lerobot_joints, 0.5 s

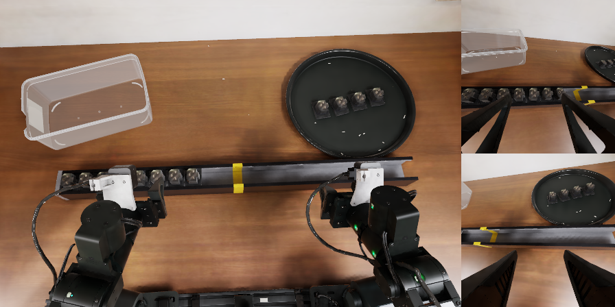R joints 10 33 24 -32 1 10, 230 -211 143, 75 12 -65, 4 -99 -13, 73. L joints -15 31 23 -23 -6 -12, 248 206 175, 85 -10 -51, -4 -99 13, 73. Camera 66 24 792, 36 -1 -93, -4 -100 -1
{"right_j1.pos": 9.7, "right_j2.pos": 33.1, "right_j3.pos": 24.0, "right_j4.pos": -31.8, "right_j5.pos": 0.9, "right_j6.pos": 10.3, "right_grip.pos": 79, "left_j1.pos": -15.2, "left_j2.pos": 31.0, "left_j3.pos": 23.3, "left_j4.pos": -23.3, "left_j5.pos": -6.1, "left_j6.pos": -11.8, "left_grip.pos": 79}

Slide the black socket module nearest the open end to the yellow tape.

{"right_j1.pos": 18.5, "right_j2.pos": 67.2, "right_j3.pos": 53.1, "right_j4.pos": -53.8, "right_j5.pos": 7.6, "right_j6.pos": 30.4, "right_grip.pos": 47, "left_j1.pos": -30.4, "left_j2.pos": 65.3, "left_j3.pos": 49.4, "left_j4.pos": -39.2, "left_j5.pos": -15.0, "left_j6.pos": -26.0, "left_grip.pos": 42}
